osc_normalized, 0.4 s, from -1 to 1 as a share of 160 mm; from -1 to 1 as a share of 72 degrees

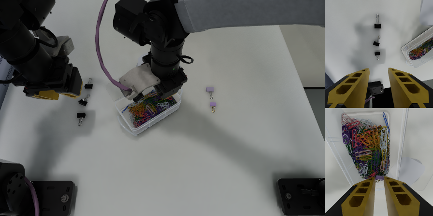R 246 27 53, 9 5 -99, 85 52 10, 16. L 201 237 100, 0 -14 -99, -1 -99 14, 38. Camera -60 30 513, 48 -1 -88, -1 -100 0

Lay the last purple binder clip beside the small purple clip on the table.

[0.005, -0.002, 0.006, -0.003, -0.001, -0.001, 0.79, 0.000, 0.000, 0.000, 0.000, 0.000, 0.000, 0.19]
